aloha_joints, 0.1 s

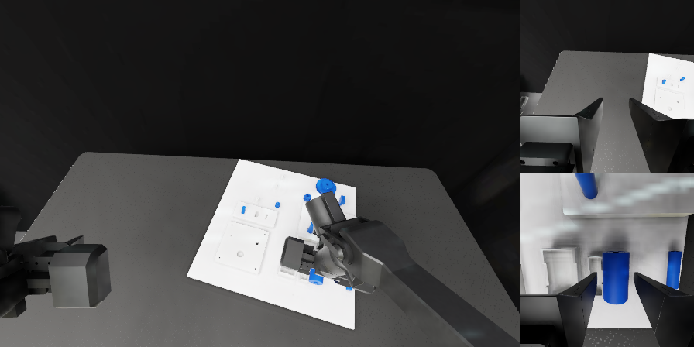R joints 16 114 83 -51 5 32, 392 -155 38, 17 -4 -99, -29 -96 0, 43. L joints 1 71 73 -44 0 1, 356 257 270, 76 2 -66, 1 -100 -1, 32. Camera 234 16 581, 62 -6 -78, -2 -100 6
[0.022, 1.238, 1.280, -0.760, -0.005, 0.013, 0.37, 0.282, 1.990, 1.457, -0.889, 0.091, 0.561, 0.50]

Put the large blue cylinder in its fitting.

[0.022, 1.238, 1.280, -0.760, -0.005, 0.013, 0.37, 0.282, 1.995, 1.444, -0.872, 0.091, 0.562, 0.51]
